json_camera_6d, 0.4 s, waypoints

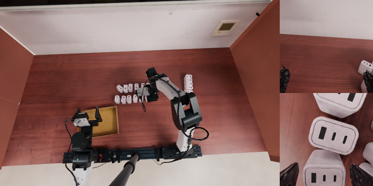R 53 27 921, -25 41 88, -22 -91 36, 64. L -281 90 744, -10 -89 45, 99 -10 2, 93. Camera 915, 0 -36 -93
{"right": {"position": [0.053, 0.027, 0.921], "rotation": [-0.942, 0.106, -0.318, -0.223, -0.907, 0.357], "gripper": 0.064}, "left": {"position": [-0.281, 0.090, 0.744], "rotation": [-0.027, -0.448, -0.894, 0.995, -0.099, 0.020], "gripper": 0.093}}

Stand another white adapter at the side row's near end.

{"right": {"position": [0.053, 0.027, 0.921], "rotation": [-0.945, 0.107, -0.310, -0.220, -0.908, 0.357], "gripper": 0.030}, "left": {"position": [-0.281, 0.090, 0.744], "rotation": [-0.026, -0.447, -0.894, 0.995, -0.098, 0.020], "gripper": 0.093}}
